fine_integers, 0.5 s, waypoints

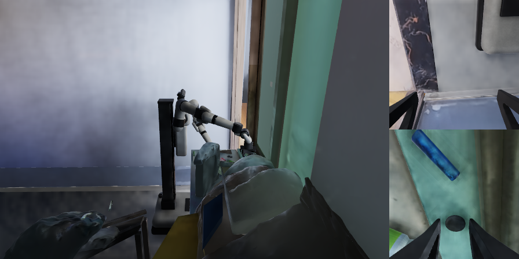R 498 -510 35, 0 0 -100, 99 -17 0, 30. L 348 175 -421, -1 -1 -100, -100 1 1, 89. Base. Camera 157 -2054 815, -1 94 -34, 100 1 0
49831,-50964,3501,-24026,-20222,57,3042,34841,17511,-42076,22008,-22229,32,8933,0,0,0

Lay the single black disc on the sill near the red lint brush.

48737,-49705,6951,-23373,-20944,116,4702,34841,17511,-42077,22003,-22235,56,8933,-14,4,4
